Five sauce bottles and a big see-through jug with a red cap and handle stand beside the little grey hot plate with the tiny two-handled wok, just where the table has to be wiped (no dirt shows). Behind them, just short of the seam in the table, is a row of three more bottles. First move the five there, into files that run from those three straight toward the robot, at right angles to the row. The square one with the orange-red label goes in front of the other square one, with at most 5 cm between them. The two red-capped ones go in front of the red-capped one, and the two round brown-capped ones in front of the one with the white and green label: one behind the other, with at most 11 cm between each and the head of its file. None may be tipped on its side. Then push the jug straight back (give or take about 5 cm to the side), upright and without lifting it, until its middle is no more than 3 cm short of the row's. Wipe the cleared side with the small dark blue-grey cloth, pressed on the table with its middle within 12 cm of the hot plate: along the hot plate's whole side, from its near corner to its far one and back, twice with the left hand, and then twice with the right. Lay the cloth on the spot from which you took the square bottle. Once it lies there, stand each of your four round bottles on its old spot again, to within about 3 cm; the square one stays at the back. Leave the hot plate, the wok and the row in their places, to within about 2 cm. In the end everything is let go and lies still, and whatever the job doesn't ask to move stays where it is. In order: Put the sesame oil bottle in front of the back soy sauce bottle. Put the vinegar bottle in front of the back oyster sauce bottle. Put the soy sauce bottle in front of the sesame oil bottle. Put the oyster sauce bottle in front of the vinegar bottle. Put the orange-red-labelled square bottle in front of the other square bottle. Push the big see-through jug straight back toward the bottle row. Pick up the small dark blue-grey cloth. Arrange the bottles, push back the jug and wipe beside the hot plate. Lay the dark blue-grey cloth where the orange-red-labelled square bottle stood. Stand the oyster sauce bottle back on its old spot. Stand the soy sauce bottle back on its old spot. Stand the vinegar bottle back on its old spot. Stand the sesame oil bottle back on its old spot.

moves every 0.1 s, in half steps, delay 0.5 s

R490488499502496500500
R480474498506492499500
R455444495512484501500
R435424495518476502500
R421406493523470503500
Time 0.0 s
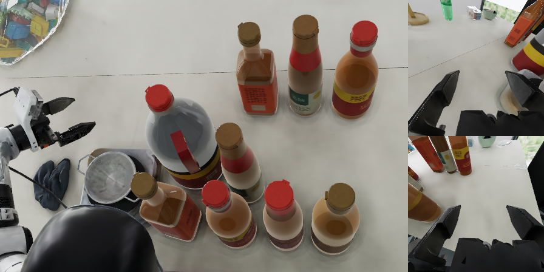C564 R559688296487550586599503513082e527666230 L404689353572542556567483428082e386668284

R415398494525470505500
R410396488525468507500
R408398486525466507500
R410402484523466509500
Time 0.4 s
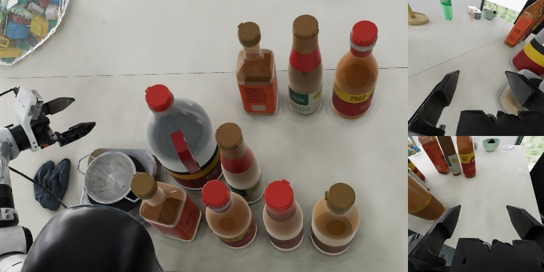C564 R554683295483547587598501519082e527665228 L404689353572542556567483428082e386668284

R409406482523466511500
R418416483519466512500
R426428486518468512500e506480495
R448450490511478511500e506480495
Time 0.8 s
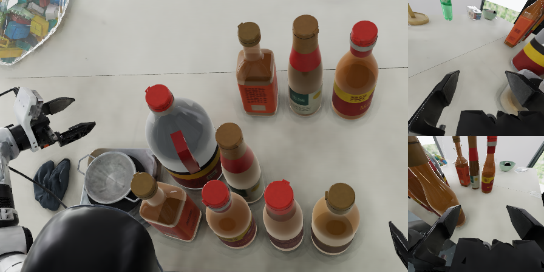C564 R540666294466535587593499537082e525663224 L404689353572542556567483428082e386668284

R467468494507486509500
R486482498505494506500
R496492498
hold
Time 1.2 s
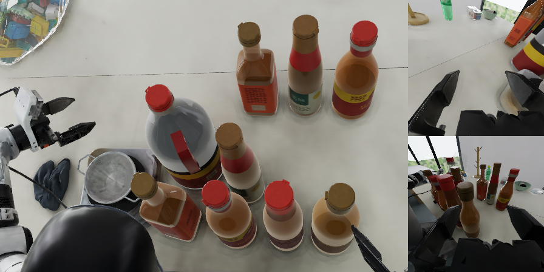C564 R525651292447521582584498555082e525661223 L404689353572542556567483428082e386668284

hold
hold
R491512509500500504494
R480524520500498504494
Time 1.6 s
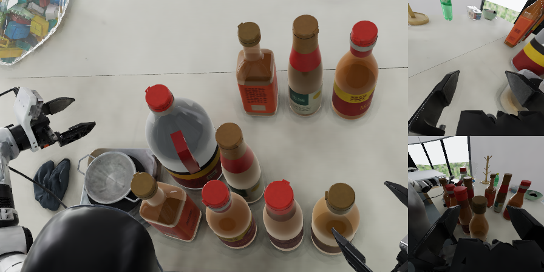C564 R519645291439516578578498562082e526659222 L404689353572542556567483428082e386668284

R462542535502496504490
R455552543502494502493
R462548537500496502491
R471536528500496500494
R485520514500498500460
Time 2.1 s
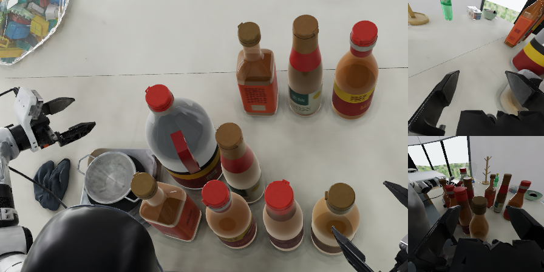C564 R519646292439515578579498562078e525660223 L404689353572542556567483428082e386668284

R493510507500498500460
R498504502500500500460
R500502502500500500467
R500502502500500498469
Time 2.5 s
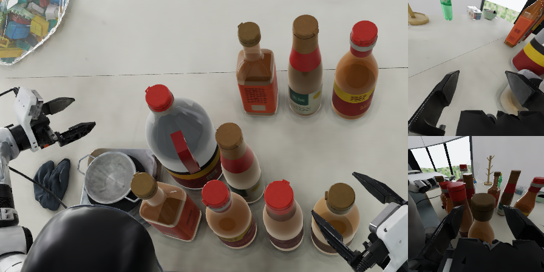C564 R512653298437513576577499564067e525665225 L404689353572542556567483428082e386668284

R500502500500500500469
R500492502500500500469
R498480502
R504472516
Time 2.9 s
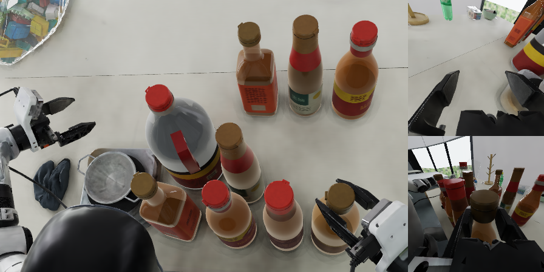C564 R511655299436513576576499565032e524666225 L404689353572542556567483428082e386668284

R507462527
R509470559
R506482584
R496494601502502504490
R488498608502504502490
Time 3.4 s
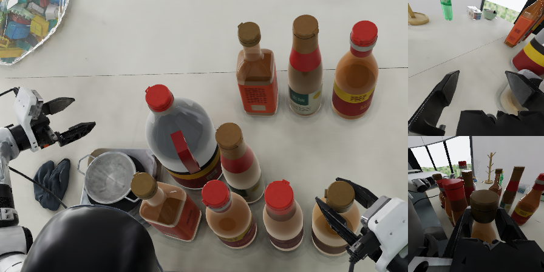C564 R511654300436515576576500564032e526665227 L404689353572542556567483428082e386668284

R478500609502506502490
R474496606502508502490
R471500596500510504490
R470502590500510502490
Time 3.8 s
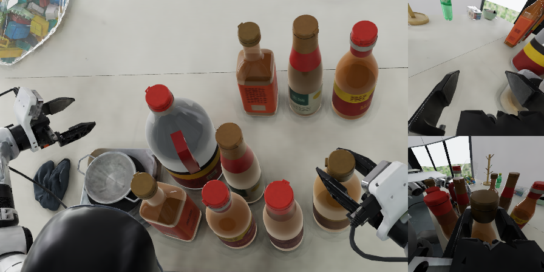C564 R512650308436515575576499565032e531662234 L404689353572542556567483428082e386668284

R476504571504508502490
R480512557504508502490
R492510533504506500490
R494500519506502497490
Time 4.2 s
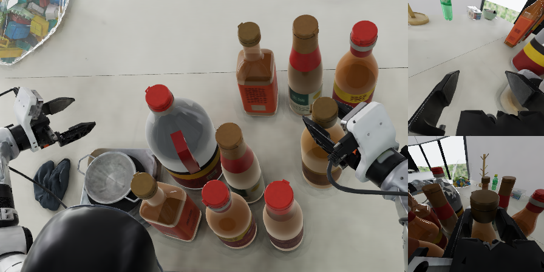C564 R508651329439515578579499562032e536660250 L404689353572542556567483428082e386668284

R499502508
R500506504
R500506502
R502504502
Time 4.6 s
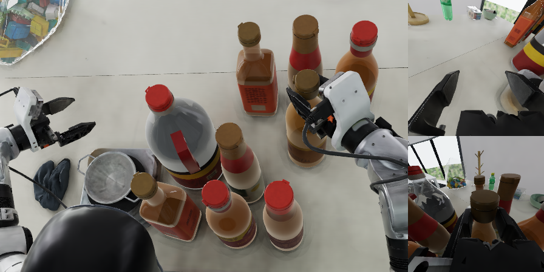C564 R503655341442515580581502558032e535661260 L404689353572542556567483428082e386668284

R502504502500502498535
R502504502500502500535
R502502500500500500529
R500490500504500500510
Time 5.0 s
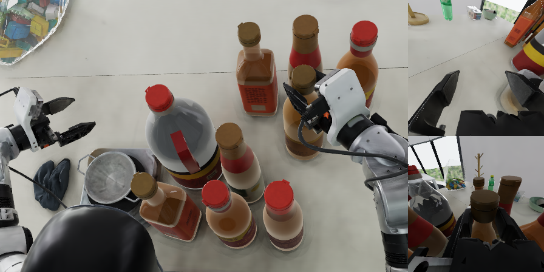C564 R503655343443513581582500558032e535661262 L404689353572542556567483428082e386668284

R502490502
R500488502
R498492500
R500494500
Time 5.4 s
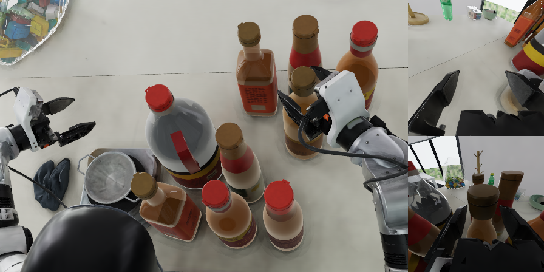C564 R503657343443514581582501557061e534662261 L404689353572542556567483428082e386668284

hold
hold
hold
R507494487498498500500
